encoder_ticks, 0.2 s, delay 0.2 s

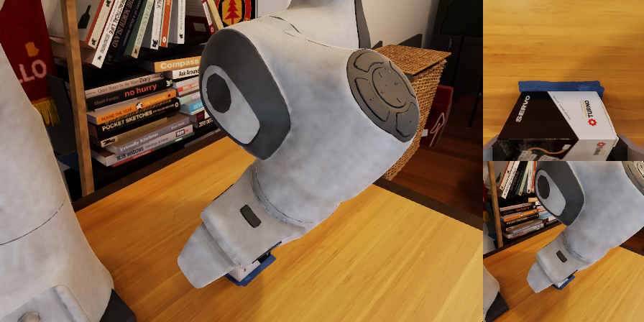R joints -24 14 -8 -165 57 146 45, 206 -93 33, -2 54 -84, -100 -2 0, 65. Camera -33 -352 374, 58 61 -54, 71 -71 -3
1773,2203,1962,169,2695,3704,2563,65

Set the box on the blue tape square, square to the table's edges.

1773,2197,1961,166,2690,3702,2569,78
